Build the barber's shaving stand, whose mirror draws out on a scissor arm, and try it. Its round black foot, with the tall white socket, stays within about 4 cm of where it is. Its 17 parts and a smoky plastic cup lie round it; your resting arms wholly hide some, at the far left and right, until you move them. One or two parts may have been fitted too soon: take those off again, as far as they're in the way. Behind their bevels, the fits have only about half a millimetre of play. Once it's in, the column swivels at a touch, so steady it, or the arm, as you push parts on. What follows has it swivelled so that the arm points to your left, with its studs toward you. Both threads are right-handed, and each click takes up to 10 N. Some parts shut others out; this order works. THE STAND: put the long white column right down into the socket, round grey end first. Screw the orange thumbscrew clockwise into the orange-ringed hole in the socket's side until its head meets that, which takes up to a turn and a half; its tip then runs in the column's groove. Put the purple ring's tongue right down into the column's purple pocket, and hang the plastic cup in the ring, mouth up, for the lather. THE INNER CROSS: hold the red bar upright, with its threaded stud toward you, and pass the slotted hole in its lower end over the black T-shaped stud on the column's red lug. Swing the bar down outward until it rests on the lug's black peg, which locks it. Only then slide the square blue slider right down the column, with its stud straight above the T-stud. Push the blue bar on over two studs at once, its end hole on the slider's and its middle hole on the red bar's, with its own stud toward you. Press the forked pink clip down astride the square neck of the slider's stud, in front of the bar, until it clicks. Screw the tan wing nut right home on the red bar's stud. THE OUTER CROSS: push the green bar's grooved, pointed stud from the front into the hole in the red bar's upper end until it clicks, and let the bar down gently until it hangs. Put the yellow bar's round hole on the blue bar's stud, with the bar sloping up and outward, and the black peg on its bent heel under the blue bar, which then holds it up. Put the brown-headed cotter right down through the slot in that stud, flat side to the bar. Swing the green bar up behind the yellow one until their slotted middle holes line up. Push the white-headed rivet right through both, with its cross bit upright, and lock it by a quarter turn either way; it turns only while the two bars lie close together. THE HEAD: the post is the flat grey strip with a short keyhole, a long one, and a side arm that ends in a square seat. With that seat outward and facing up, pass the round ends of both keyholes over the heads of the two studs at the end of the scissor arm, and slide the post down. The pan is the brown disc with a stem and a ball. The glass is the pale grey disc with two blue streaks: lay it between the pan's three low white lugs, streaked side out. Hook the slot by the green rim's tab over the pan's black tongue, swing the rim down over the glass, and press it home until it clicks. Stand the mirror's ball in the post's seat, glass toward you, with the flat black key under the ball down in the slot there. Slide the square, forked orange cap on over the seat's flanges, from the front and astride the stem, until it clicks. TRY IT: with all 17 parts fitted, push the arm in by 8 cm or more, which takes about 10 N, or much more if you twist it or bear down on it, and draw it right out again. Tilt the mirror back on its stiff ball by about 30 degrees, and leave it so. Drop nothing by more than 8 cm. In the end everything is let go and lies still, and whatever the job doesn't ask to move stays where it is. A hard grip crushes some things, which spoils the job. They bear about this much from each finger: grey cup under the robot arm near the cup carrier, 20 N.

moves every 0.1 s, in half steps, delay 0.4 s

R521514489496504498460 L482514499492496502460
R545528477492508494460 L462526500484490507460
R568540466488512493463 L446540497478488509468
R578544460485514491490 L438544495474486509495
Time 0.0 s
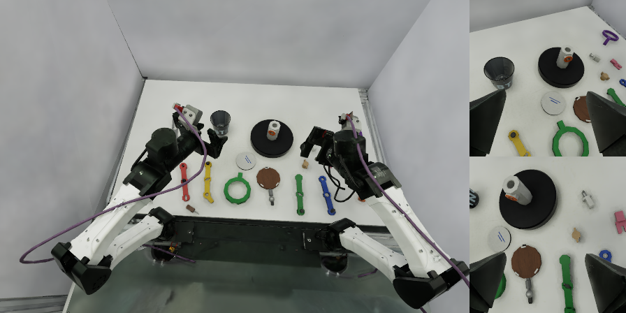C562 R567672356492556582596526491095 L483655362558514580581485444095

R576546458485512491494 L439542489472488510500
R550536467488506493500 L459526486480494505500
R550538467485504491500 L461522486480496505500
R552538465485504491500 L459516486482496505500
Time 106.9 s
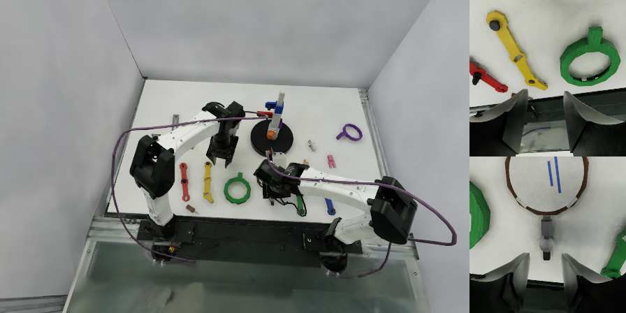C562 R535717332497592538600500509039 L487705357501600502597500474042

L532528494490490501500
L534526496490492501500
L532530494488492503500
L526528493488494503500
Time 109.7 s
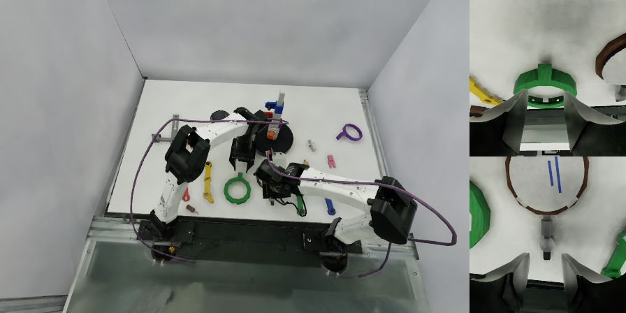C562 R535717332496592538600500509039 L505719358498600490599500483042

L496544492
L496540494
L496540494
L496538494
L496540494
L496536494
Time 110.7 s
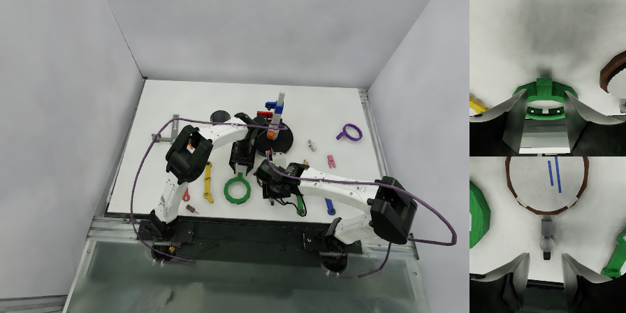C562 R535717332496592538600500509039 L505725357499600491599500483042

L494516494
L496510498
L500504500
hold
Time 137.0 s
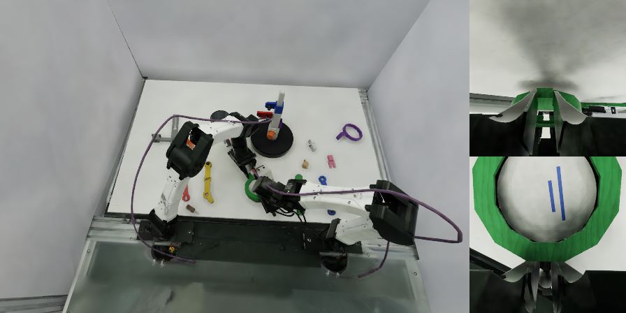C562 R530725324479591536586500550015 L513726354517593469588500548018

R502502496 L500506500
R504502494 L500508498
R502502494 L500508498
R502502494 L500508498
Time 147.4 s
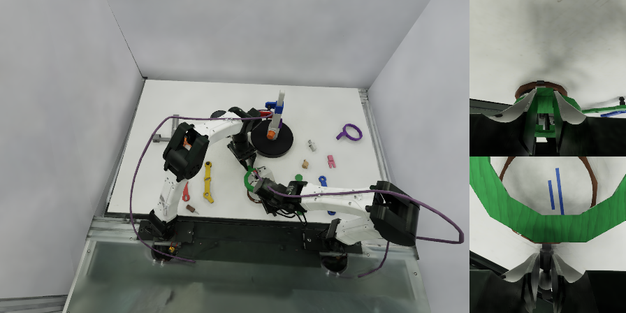C562 R531726324478590538587501550015 L512722361511598484587498550018

R496504502506502504490 L494502498
R498494500504502502490 L496502500
R498488500506502502490
R500482498506502502490
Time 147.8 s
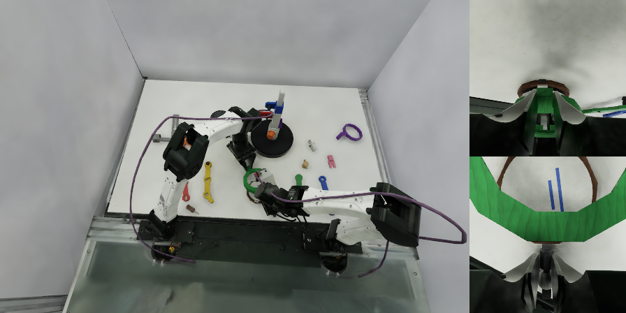C562 R530728324475587542586500551015 L511721360510598483587500549018

R500476500506502504490
R502474500506504504490
R504474500506504502490
R504480500506504500490
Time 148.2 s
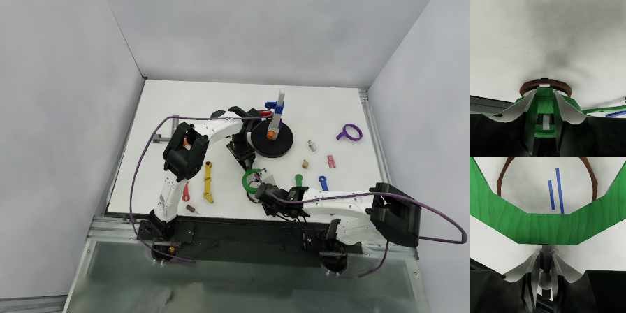C562 R530728324474587543586500551015 L511721360509598482588500548018

R502484500504504498490
R500488500
R498488502
R496486502504504502490
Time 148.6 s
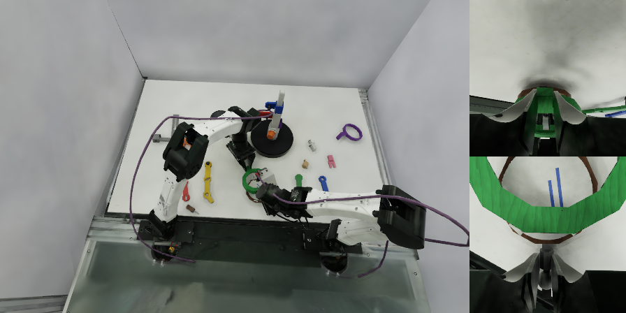C562 R530726324472585544586501551015 L511721360509598482588500548018

R494486502504504502490
R494486504504504502490
R492486504
R492488506
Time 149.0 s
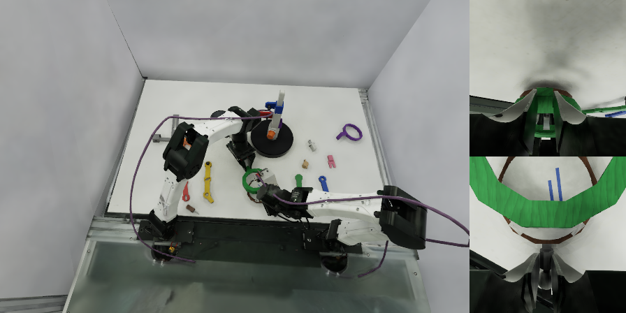C562 R531726324474586545586500551015 L511721360509598482588501548018

R492490504
R496496500
hold
hold
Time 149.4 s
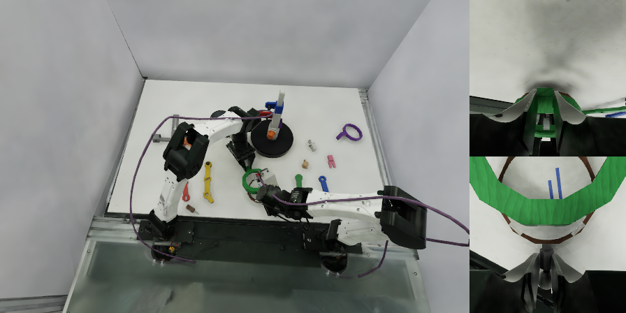C562 R531725324475585546587499550015 L511722360509598482588501548018

hold
hold
L504506496
L508512492502502500490
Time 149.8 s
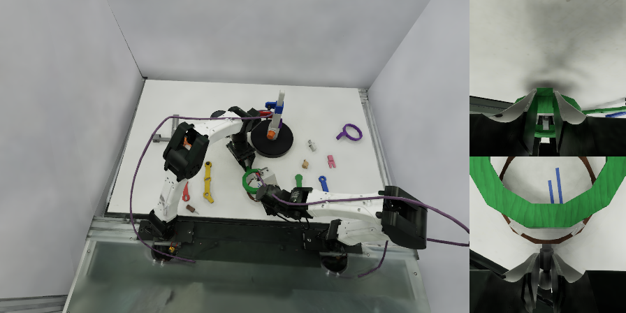C562 R530724324474584547587499549015 L511722360509598482588501548018

L506512492
L507516488
L505518482
L503520478
L504522472
L506520470
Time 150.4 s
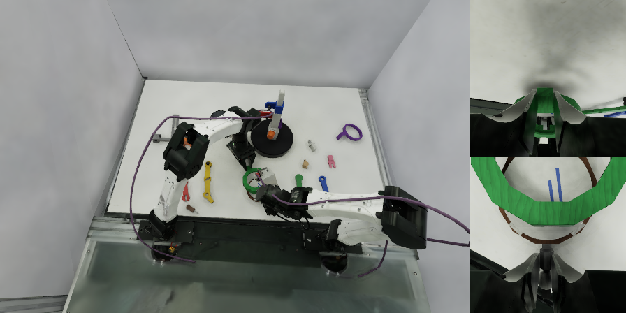C562 R530724324474584547587499549015 L511722361510598483588499548018

L506516470
L505514474
L501510478
L499506482
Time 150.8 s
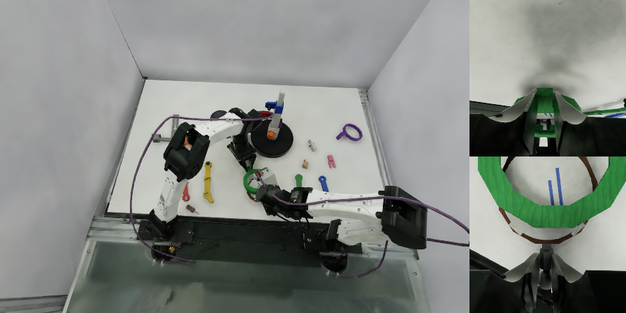C562 R530724324474584547587499549015 L512723361510598484588499548018

L497506482
L497506482
L497506482
L499502486
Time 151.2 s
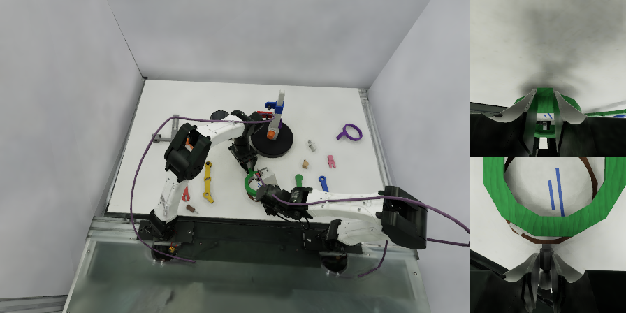C562 R530724324474584547587499549015 L513724359510598484588499548018

L502498492
L504494498
L500492502
L500492502
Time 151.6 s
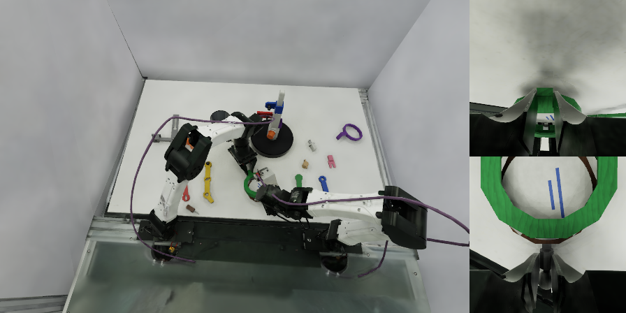C562 R530724324474585547587499549015 L512726357509598482588501548018

L500492502
L500492502
L500492502
L500494502
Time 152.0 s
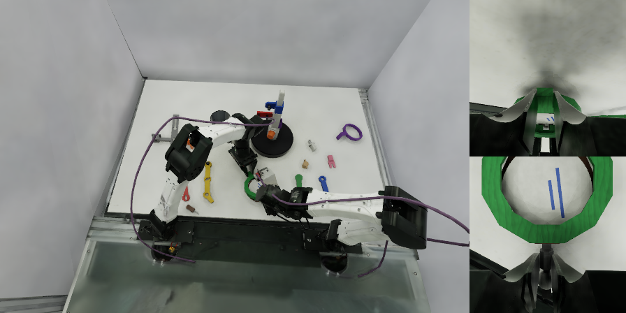C562 R530724324474585547587499549015 L513726357508598482588501548018

hold
hold
hold
hold
L502500498
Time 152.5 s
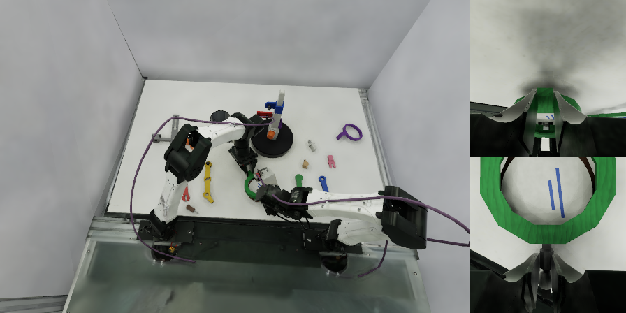C562 R530724324474585547587499549015 L513725357509598483588500548018

L502500494
L504500492
L505500488
L507500486
L509500485
L507500490
L506500494
L504500496
L504500496
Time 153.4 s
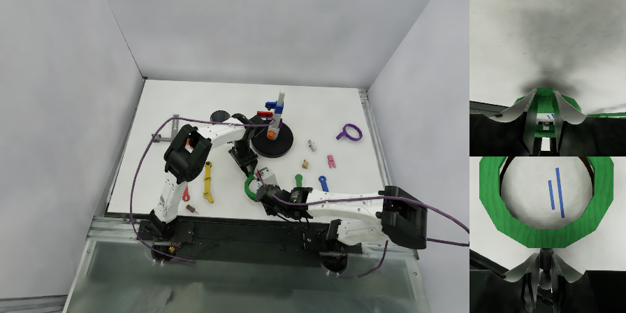C562 R530724324474584547587499549015 L513725356509598483588501548018

L504500496
L504500498
L504500498
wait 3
L502500498502500502490
L502500498504500504490
L502500498506500506490
L502498496508500506490
L502498498508500506490
L502498498510500505490
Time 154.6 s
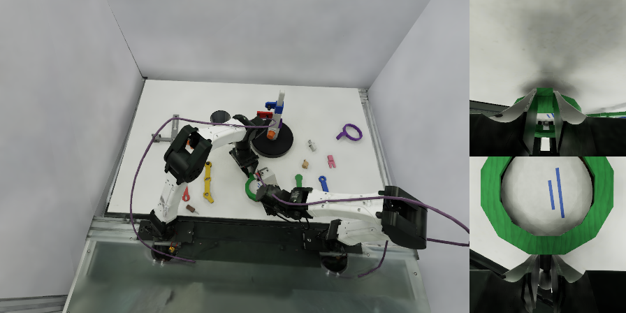C562 R530724324474585547587499549015 L514725355508598483588501548018

L502496498510500505490
L502498496510500505490
L502498498510500505490
L502498498508500504490
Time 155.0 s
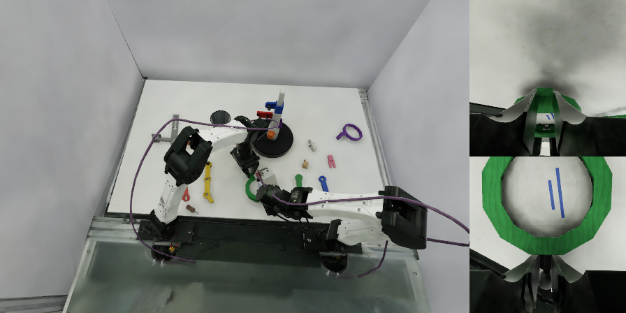C562 R530724324474585546587499550015 L514725354505599488588501548018

L502498498506500502490
hold
hold
hold
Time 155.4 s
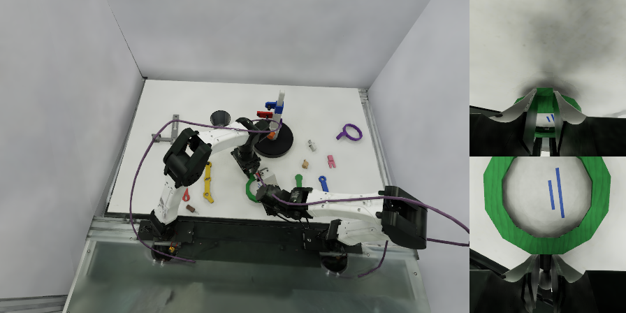C562 R530724324474585546587499550015 L514724354502600493588501548018

hold
hold
hold
hold
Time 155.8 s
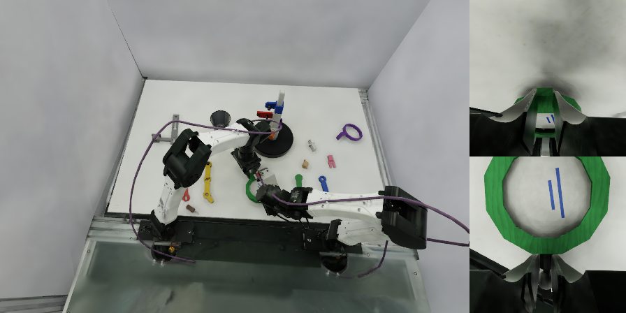C562 R530724324474585546587499550015 L514724354501600496588501548018

hold
L502500498500500502490
hold
L502498498504500504490
L502498498506500504490
L502498498508500506490
L502496498510500505490
L502498498510500505490
L502498498508500506490
L502498498508500504490
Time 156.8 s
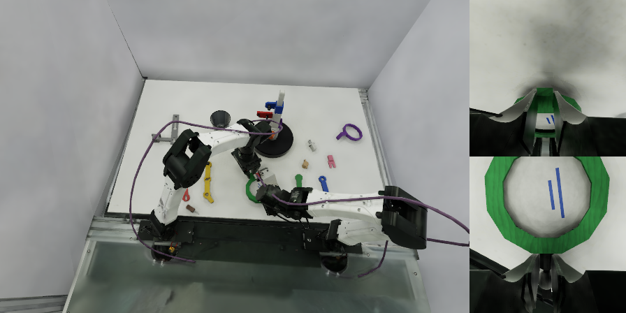C562 R530724324474585546587499550015 L514724354500600497588501548018

L502498498508500504490
L502498498508500504490
L502498498508500506490
L502500498506500506490
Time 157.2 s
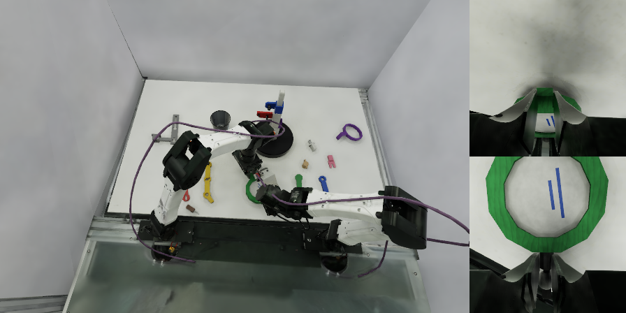C562 R530724324474585546587499550015 L514724354497600503588501548018

L502502498504500504490
L502504498
L502504498
L502504498
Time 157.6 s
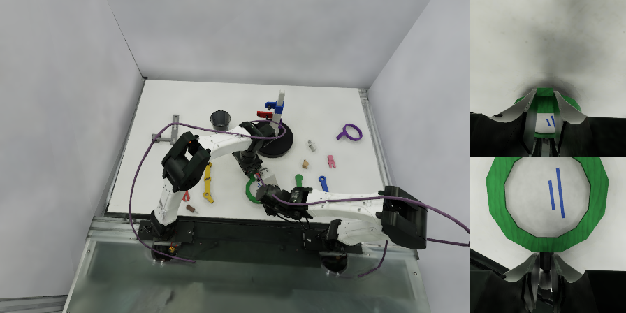C562 R530724324474585546587500550015 L514723354496600506588501548018

L502504498
L502504498
L502504498
L500504498
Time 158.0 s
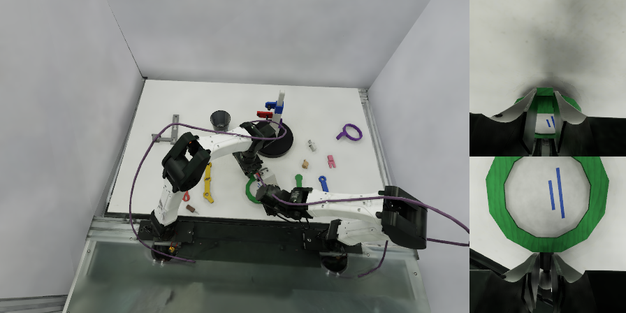C562 R530724324474585546587500550015 L514723354495600507588501548018

L500504498
L500504498
L500504500496500498490
L498504502492500496490
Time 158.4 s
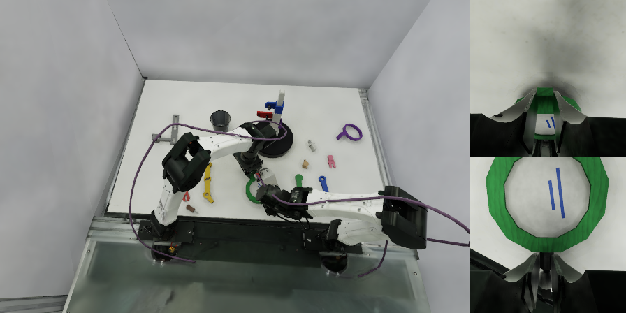C562 R530724324474585546587499550015 L514723354494599508588501548018

L496506502490500495490
L496506504486500493490
L496506504484500493490
L496508504481500491490
L500508502483500491490
R504502500 L502508502485500491490
R504502500 L504508500486502493490
R506502498 L502508502488500495490
R506502498 L504508500490500495490
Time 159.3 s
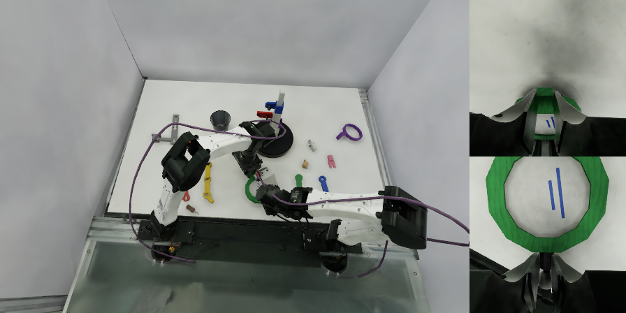C562 R530724324473584547587500549015 L513723354495600506588501548018

R504502498 L504506502494500496490
L502502504
L502500506
L500498506
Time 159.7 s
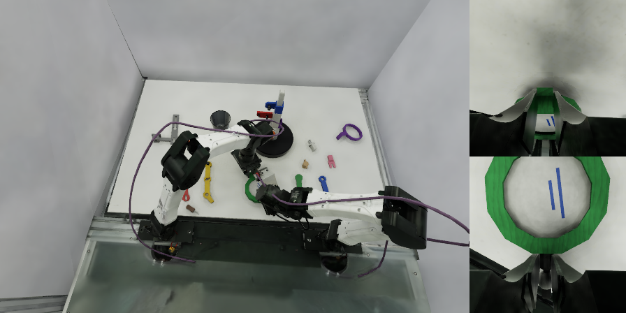C562 R530724324473584547587500550015 L513723354498600502588501548018

L498498506
L498498506
L498498506
L498498506
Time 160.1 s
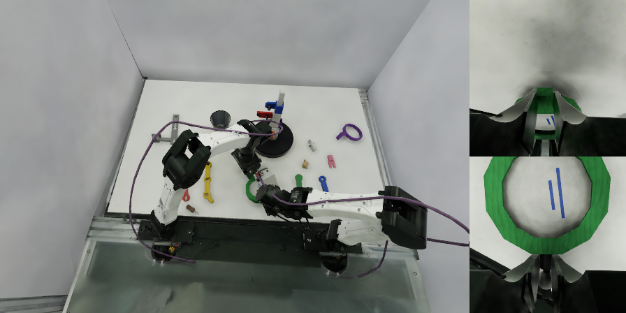C562 R530724324474585546587500550015 L514724354499600498588501548018

L498498506
L498498506
L498498504
L498498504
L498498504
L498498504
L498498504
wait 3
L500500500
L500500498502500502490
L500500498504500502490
L502500496506500504490
L502500496508500504490
L502498496510500505490
L502498496510500505490
L500498496510500505490
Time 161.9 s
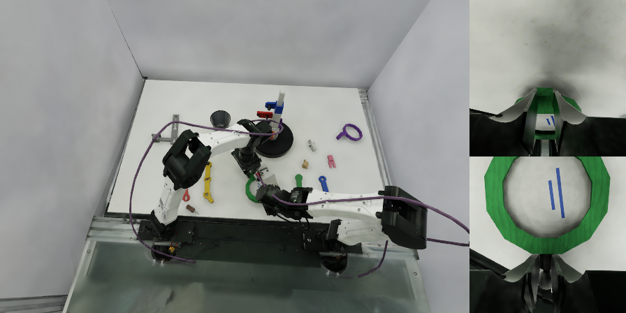C562 R530724324474585547587500549015 L514724354499600499588502548018

L500496496508500504490
L500496496506500502490
L500496496
L500496496
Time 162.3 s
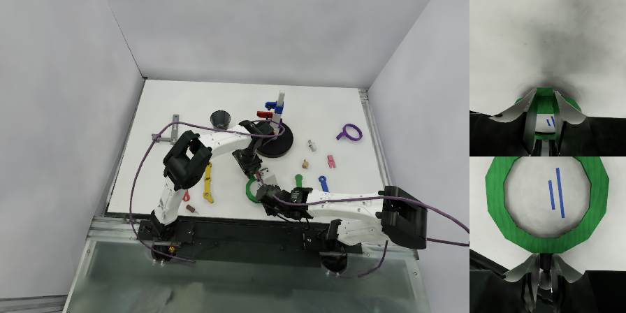C562 R530724324474585547587499549015 L514724354497600502588502548018

L498496496
L498496496
L500498496
L500500496
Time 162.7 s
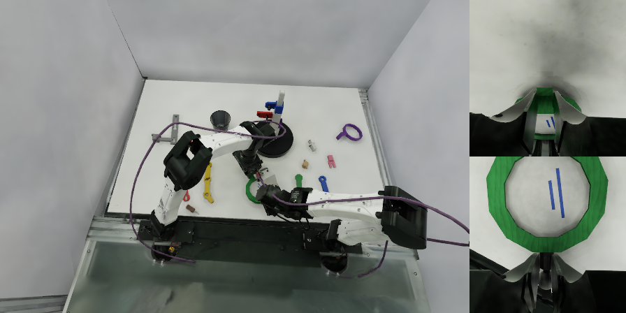C562 R530724324474585547587499549015 L514724354496600504588502548018

L502500496
L502500496
L502500496
hold
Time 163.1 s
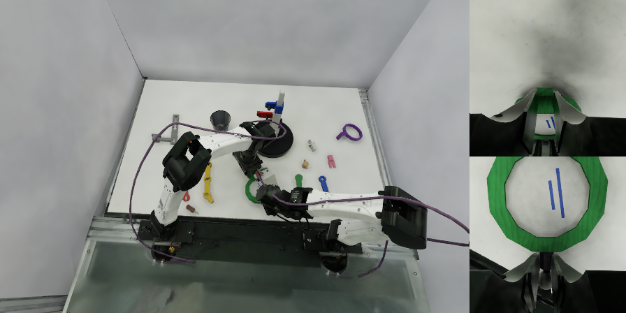C562 R530724324474584547587500549015 L514724354495600506588501548018

hold
L500500498496500498490
hold
L500502498494500498490
L500502498494500496490
L500502496492500496490
L500502496492500496490
L500502496494500496490
L504502494494500496490
L504502494494502498490
L504500496
L502500498
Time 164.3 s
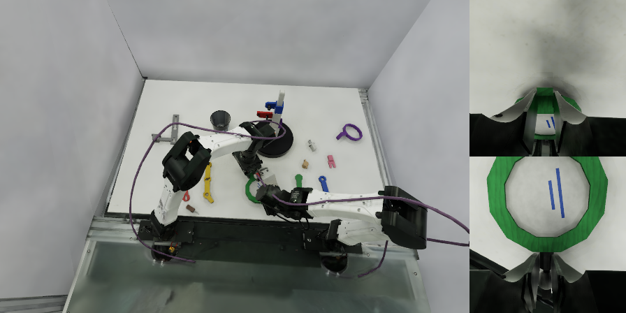C562 R530724324474584547587500549015 L514724354495600506588501548018

L504502500
hold
hold
hold
